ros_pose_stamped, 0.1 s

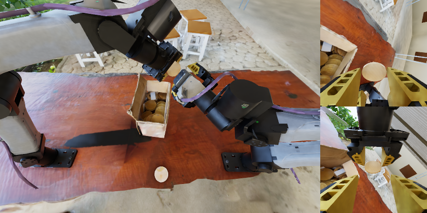R 201 -112 262, 86 51 -1, 35 -57 74, 63. L 257 -74 260, 54 -48 -69, 36 -61 71, 50. Camera -84 -42 515, 56 0 -83, 2 -100 1
right_pose: {position: {x: 0.2014, y: -0.1119, z: 0.2616}, orientation: {x: 0.549, y: 0.452, z: 0.695, w: 0.105}}
right_gripper: {position: 0.0628}
left_pose: {position: {x: 0.2566, y: -0.0739, z: 0.2601}, orientation: {x: 0.874, y: 0.284, z: 0.200, w: 0.341}}
left_gripper: {position: 0.0496}

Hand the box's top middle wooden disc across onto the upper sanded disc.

right_pose: {position: {x: 0.2081, y: -0.1071, z: 0.2594}, orientation: {x: 0.547, y: 0.453, z: 0.696, w: 0.104}}
right_gripper: {position: 0.0621}
left_gripper: {position: 0.0447}
